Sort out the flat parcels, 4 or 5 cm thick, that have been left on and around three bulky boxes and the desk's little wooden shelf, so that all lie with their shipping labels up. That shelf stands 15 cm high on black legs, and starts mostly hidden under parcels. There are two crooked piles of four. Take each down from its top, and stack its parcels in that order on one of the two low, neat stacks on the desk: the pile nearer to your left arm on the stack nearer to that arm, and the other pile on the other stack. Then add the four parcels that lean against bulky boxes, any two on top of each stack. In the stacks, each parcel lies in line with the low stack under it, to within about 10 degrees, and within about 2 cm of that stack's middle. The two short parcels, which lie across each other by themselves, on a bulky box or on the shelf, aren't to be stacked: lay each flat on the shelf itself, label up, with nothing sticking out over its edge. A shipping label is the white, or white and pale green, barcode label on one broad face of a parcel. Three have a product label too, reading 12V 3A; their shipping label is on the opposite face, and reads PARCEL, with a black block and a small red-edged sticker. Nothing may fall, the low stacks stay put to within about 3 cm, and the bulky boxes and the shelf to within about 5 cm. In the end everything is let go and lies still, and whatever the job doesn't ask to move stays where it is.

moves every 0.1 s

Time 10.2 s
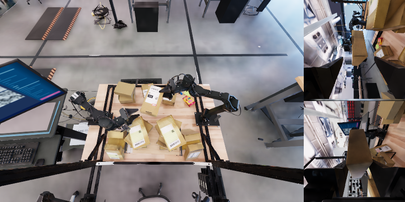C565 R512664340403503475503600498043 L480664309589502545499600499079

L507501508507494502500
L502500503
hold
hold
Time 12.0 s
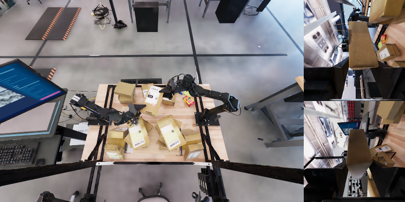C565 R512664340403503475503600499043 L490664317589501547499600501044

hold
hold
L500500500500500500484
L500500500500500500484
L500500500500500500484
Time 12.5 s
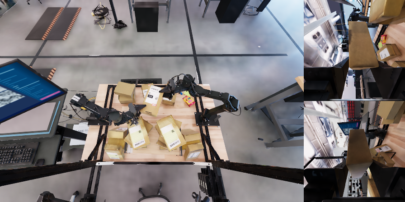C565 R512664340403503475503600499043 L490664317589501546499600501044

hold
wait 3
R499500500500501500514
R500499499500500500512
R500499500500500500509
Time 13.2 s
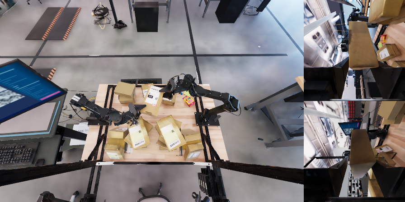C565 R512663340403502475502600499054 L490665317589501546498600501044

R500502500
hold
R500502500
R501502501500500500514
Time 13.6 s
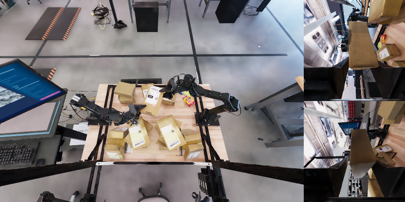C565 R513663340403502475502600499057 L490665317589501546498600501044

R502501501500500500514
R514501504500500500521
R525502507500500500513
R531502509500500500508
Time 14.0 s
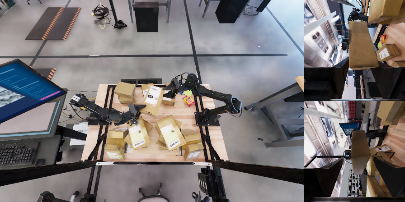C565 R519663342403501476501600499079 L490665317589501546498600501044

R532502509
R520502505
R507501501
hold
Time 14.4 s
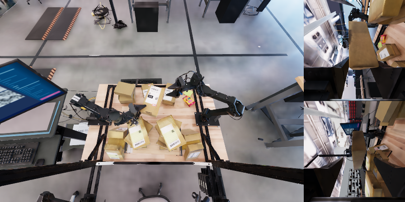C565 R526663343403501475501600499079 L490665317589501546498600501044

hold
hold
L500501512505497503490
L501501523509494506490
L502511541510489509490
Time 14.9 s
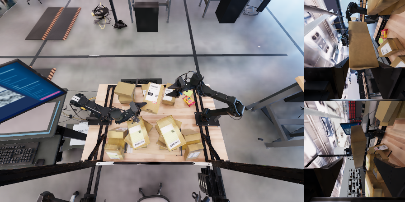C565 R526663343403501475501600499079 L491666324585502552493599508044

L503520554508485509490
L505538560499483505490
L506549557492483500490
L504557552491484499490
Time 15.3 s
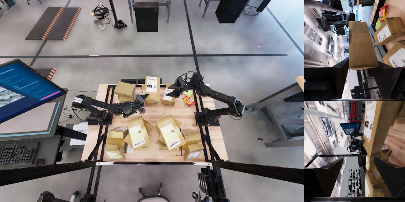C565 R526663343403501475501600499079 L493682347571508570486599503044

L503560548493486501490
L500561542497489505490
L498563538499491508490
L498554530500493510490
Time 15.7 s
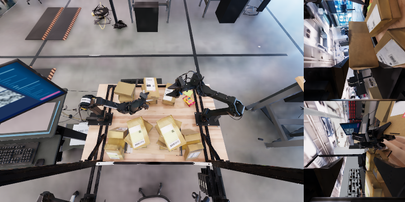C565 R526663343403501475501600499079 L492706364558516580478597496044

L497545525500495509490
L497531517501497507490
L498522511500499505490
L499510504
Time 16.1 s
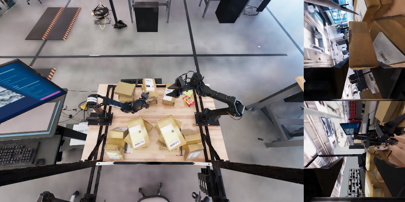C565 R526663343403501475501600499079 L491717370554521582470595496044

L500504501
hold
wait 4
R501500493498503499500 L500505502501498500490
R503499487496507499500 L499510506501497500490
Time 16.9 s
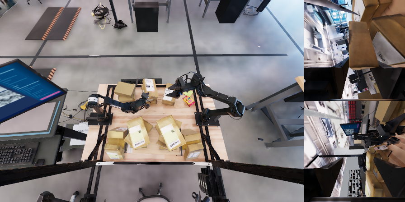C565 R526663342403501478502600498079 L491719371553521582470595495044

R509499469492510499500 L499513505
R515498455489511500500 L500515502
R524499443488506501500 L500511500500500500509
R529501439488502502500 L500506500
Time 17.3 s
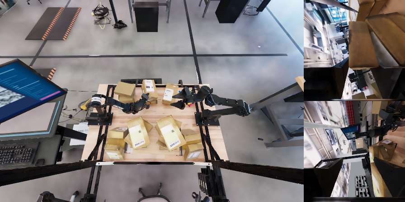C565 R533662322401498488500599484079 L491724372552521583470595495043

R532505438493496502500 L502502500499500505514
R532508442497493501500 L503502500498500512510
R531514442503489501500 L504501501497500516516
R529518441506488501500 L504501501496500518510
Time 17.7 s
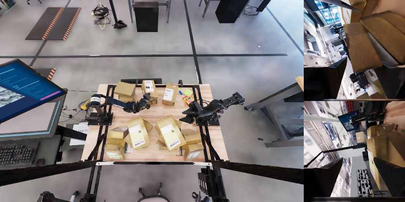C565 R546666296403496476500599483079 L492725372547531583454589493060

R525524444509489500500 L504501501497500517510
R523527444510489500500 L503502501497500514505
R518526454510493500500 L494501499498500508500
R514523461509496500500 L485501497
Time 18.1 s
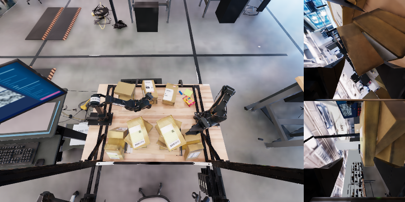C565 R554675276407499463501600496079 L491725372541541581441580490068

R508517474507498500500 L479501496
R505513482504499501500 L477501496
R502507491 L476495488
R501503497 L476489480
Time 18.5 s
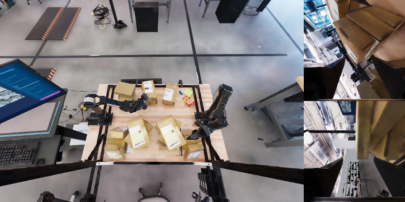C565 R556679269407501462500600501079 L482723369541541581441580490068

L485492486
L495498496
hold
hold
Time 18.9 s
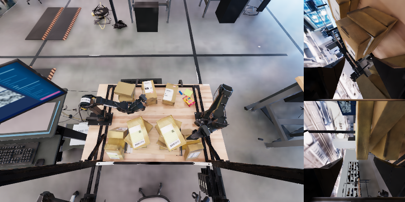C565 R556680269407501463500600502079 L480722366541541582441580490068

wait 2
R491502497
R484504493
R477503490
R474501488
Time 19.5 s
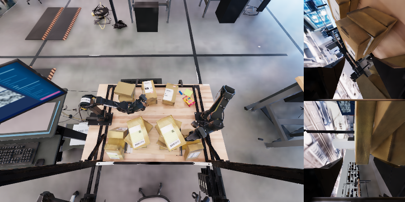C565 R549681267407501463501600502079 L480722366541541582441580490068

R478500490
R483499493
R491502496500499499488
R496504498500500500488
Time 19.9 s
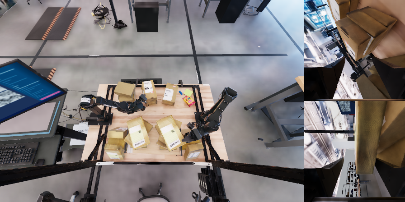C565 R543681265407502462501600502072 L480722366541541582441580490068

R499506498500500500479
R499507499501500500485
R500506500501500500478
R500506500500500499485
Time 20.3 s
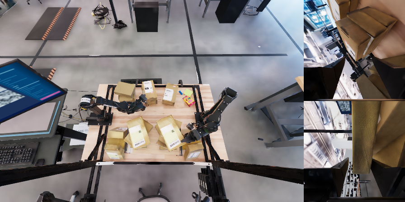C565 R543683264407502462501600502046 L480722366541541582441580490068

R500504500500500500474
R500502500500500500481
R500501500500500500485
R500501500500500500486
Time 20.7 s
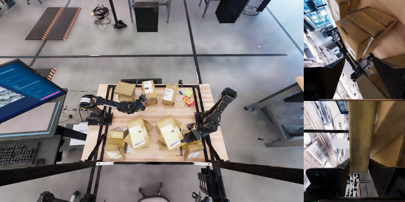C565 R543683264407502462501600502038 L480722366541541582441580490068

R500501500500500500486
hold
R500500500
R500492500
R500485500
R500481500
R500480500
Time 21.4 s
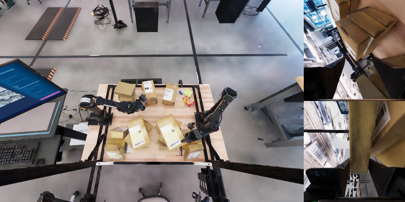C565 R543679264407502462502600502038 L480722366541541582441580490068

R501482517501501501490
R502483534502502501490
R502486556505507502490
R502488569507512504490
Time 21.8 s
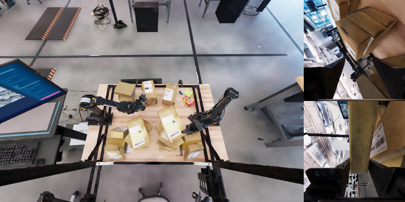C565 R543673281405502469500600507038 L480722366541541582441580490068

R499494578510518505490
R496499579512522505490
R493510578511523502490
R491518578510523500490
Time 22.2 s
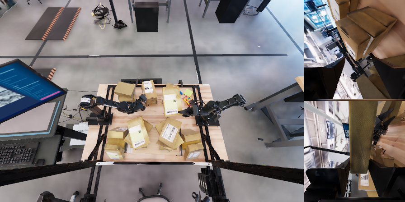C565 R541675313400501499501598522038 L480722366541541582441580490068

R492532572506519496490
R493540567502516494490
R496548561496512492490
R499553558492509490490
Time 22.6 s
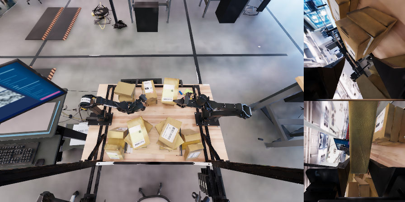C565 R539689337402509520513597522038 L480722366541541582441580490068

R506553553489507491490
R511553549487505492490
R513546540487504494490
R513538532488504495490
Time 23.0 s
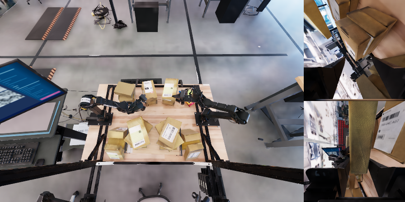C565 R544713359407526525526596499038 L480722366541541582441580490068

R510525522491503497490
R508516514493502499490
R504507506497500500490
R501501502
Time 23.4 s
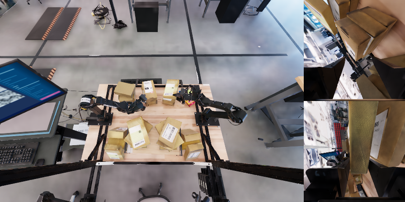C565 R547719364408530526528595490038 L480722366541541582441580490068

hold
R499498500
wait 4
R500507500500502500490
R499516499
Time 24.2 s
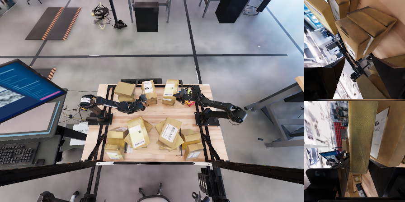C565 R547720363408529526528596491038 L480722366541541582441580490068

R499519500
R500518501
R500511500500500500514
R501506499
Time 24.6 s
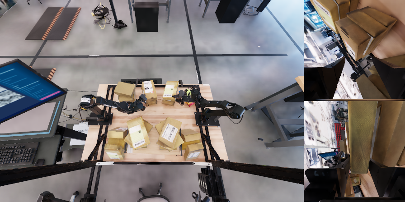C565 R547725363408529526527596491045 L480722366541541582441580490068

R500504499498500494509
R498503500497500488500
R497503501496500484509
R497504501495501482509
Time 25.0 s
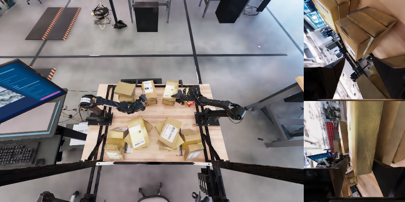C565 R546726364414545524543589487055 L480722366541541582441580490068

R497502501496501483510
R498503500496500485505
R507502498498500492500
R515502496
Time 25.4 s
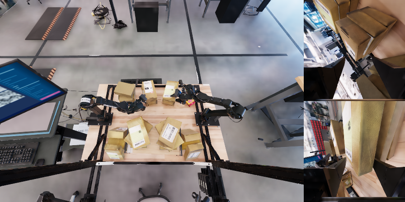C565 R547727363422559523556581484063 L480722366541541582441580490068

R521503495
R522502493
R527495492
R532486491
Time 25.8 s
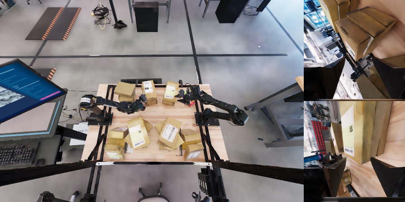C565 R557725361422558523556581484063 L480722366541541582441580490068

R521491493
R507498497
hold
hold
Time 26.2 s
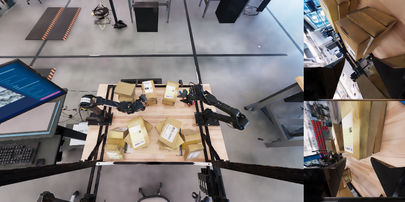C565 R560723360422558523556581484063 L480722366541541582441580490068

hold
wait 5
L495495491496502494500
L491491483492504488500
L482484472488510484500
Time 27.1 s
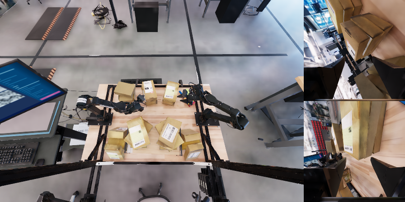C565 R560723360422558523556581484063 L477719362549542577449585486068

L474480465487515483500
L468479460489520484505
L466479459492522484505
L469478451496528484507
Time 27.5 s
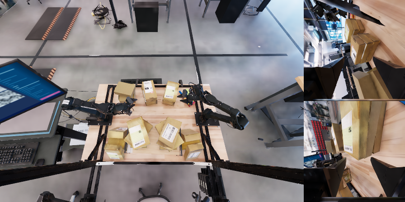C565 R560723359422558523556581484063 L465710346577537553466593485073

L473477442498533483505
L477477432503538483506
L480477427506540483500
L482478436504535484500
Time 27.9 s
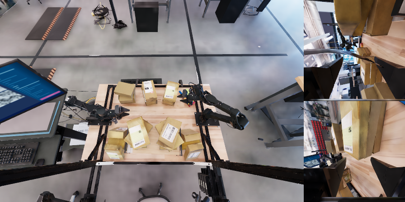C565 R560723359422558523556581484063 L455701319599515506485599502079

L483481447501529486500
L487485464498520489500
L491490475498514493500
L495495488499507497500
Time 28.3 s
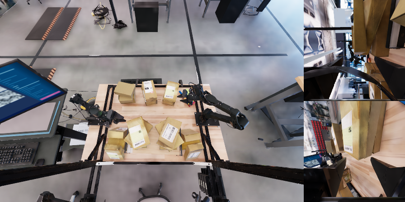C565 R560723359422558523556581484063 L450695305598501479499600502079

L498498496
hold
hold
hold
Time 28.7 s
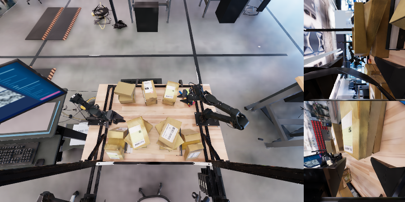C565 R560723359422558523556581484063 L450695305598501479500600502079

hold
L507499495500499499500
L514498491
L523499491
L528499494
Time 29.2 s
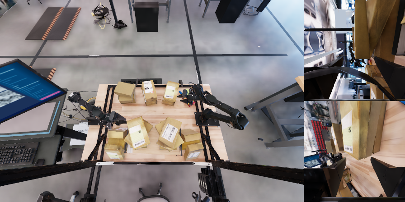C565 R560723359422558523556581484063 L457695302598500480500600501079

L524500495
L518500496
L510502498500499500487
L505504500500499500487
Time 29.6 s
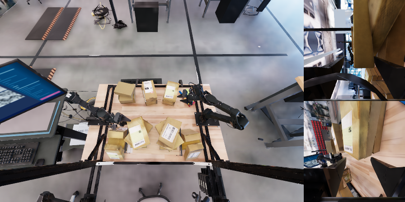C565 R560723359422558523556581484063 L463696301598501480499600502071

L501506499500500501479
L500506500500500501486
L500505500500500500479
L500506500500500500486
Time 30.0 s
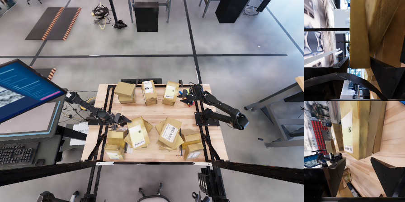C565 R560723359422558523556581484063 L463697301598501480499600502045

R494489495496498502500 L500503500500500500474
R488480490492497504500 L500502499500500501480
R469466483490490509500 L500502499500500501483
R455459478490483512500 L501502500500500501483
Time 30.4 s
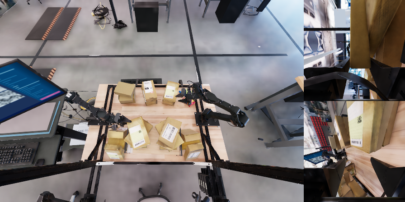C565 R552714355416554509551584480063 L463697301598501480499600501040

R440457475493477515509 L500495500501500500483
R433461474496475516509 L500488500
R430464473499476517510 L500483500
R430465473500477518506 L500479500
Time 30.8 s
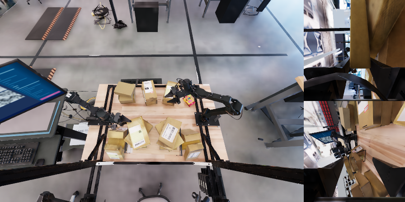C565 R525698345408533478536593491074 L463694300598503480498600503040

R431467473500479519507 L500479515499491499490
R432468472500481520505 L500480529499482498490
R442473475501485518500 L501483540499474499490
R451477479502489516500 L501485543499472500490
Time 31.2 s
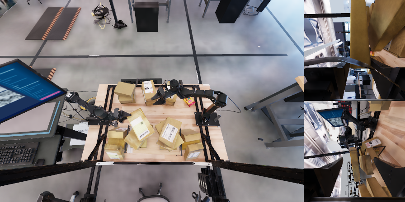C565 R499687336411510456513599497079 L464687312600501505498600503040

R466484486501493512500 L500489534500478500490
R476489489501496509500 L500493523500484500490
R489495495500498504500 L500496510499493500490
R496499498 L500497503
